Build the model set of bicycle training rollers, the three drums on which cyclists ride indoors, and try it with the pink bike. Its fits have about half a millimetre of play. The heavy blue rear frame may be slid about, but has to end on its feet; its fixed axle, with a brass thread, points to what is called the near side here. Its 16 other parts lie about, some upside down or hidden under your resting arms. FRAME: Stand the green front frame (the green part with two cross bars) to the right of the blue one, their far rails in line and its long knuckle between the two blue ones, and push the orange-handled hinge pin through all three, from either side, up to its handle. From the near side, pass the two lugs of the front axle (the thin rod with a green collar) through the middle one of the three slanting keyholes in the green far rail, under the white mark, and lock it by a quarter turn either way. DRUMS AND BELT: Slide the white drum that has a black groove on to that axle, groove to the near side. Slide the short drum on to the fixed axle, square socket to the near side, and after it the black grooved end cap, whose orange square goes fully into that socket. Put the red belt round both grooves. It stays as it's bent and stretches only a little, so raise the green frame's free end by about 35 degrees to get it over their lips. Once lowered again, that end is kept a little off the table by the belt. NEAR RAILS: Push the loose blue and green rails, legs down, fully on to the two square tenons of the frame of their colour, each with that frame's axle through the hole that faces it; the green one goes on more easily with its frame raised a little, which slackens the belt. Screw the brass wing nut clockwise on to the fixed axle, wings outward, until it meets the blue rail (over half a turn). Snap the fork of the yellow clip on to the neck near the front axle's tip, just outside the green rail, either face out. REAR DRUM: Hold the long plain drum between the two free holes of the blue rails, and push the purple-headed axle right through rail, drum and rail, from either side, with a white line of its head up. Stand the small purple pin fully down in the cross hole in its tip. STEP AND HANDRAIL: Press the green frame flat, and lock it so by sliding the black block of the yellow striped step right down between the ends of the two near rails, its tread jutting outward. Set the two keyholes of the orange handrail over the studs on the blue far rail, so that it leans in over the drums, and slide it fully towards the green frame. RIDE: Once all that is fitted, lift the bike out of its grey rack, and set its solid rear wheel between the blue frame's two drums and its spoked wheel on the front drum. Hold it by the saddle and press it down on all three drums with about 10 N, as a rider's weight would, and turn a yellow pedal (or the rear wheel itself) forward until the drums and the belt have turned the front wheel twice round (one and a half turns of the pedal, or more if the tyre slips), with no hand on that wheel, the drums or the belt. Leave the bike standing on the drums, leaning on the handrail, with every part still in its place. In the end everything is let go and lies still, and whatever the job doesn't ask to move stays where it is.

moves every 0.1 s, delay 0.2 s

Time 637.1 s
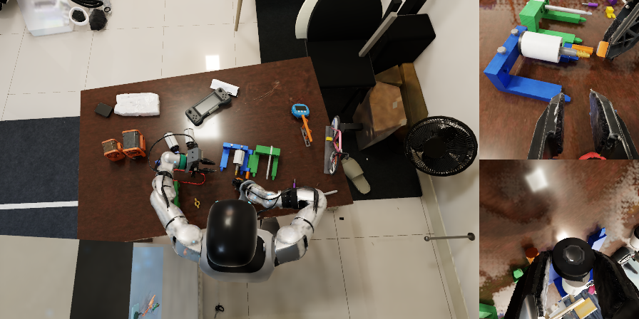C572 R492764312463581545416450521037e554719286 L469757325592540495495497400026e433716289

R489501499503497502490 L497496506503498501500
R492499499502498502490 L497496506503498501500
R494498498 L496496506503498501500
R495497498 L496496506503499501500
